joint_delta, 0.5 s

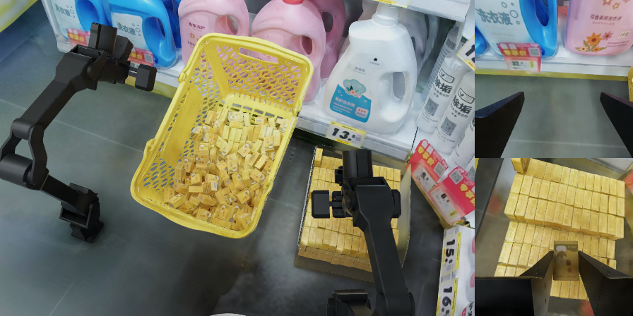R joints 24 53 56 -61 10 1, 219 -285 188, 53 4 -84, 30 -94 14, 23. L joints 1 70 73 -44 0 0, 352 357 277, 76 1 -65, 2 -100 0, 86. Camera -406 -253 1064, 58 24 -78, 38 -92 0

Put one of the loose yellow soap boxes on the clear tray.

R463518410560504553495
